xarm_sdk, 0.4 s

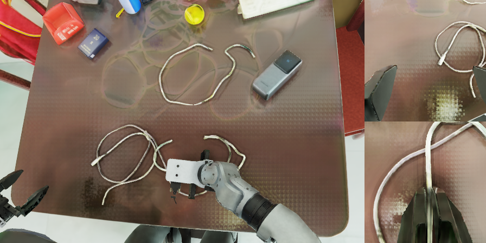R 210 -56 19, 3 64 -77, 100 -5 0, 5. L 153 282 163, 76 -30 -58, -35 -94 4, 82. Camera 179 -209 727, 23 23 -95, 9 -97 -22
right.set_servo_cartesian([210.0, -55.9, 19.1, -180.0, -39.5, 87.1])
right.set_gripper_position(47)
left.set_servo_cartesian([153.2, 282.0, 162.6, 176.3, -54.6, -17.3])
left.set_gripper_position(850)

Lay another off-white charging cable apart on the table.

right.set_servo_cartesian([209.9, -53.7, 46.9, -179.4, -40.2, 86.7])
right.set_gripper_position(0)
left.set_servo_cartesian([153.2, 282.2, 162.7, 176.4, -54.5, -17.4])
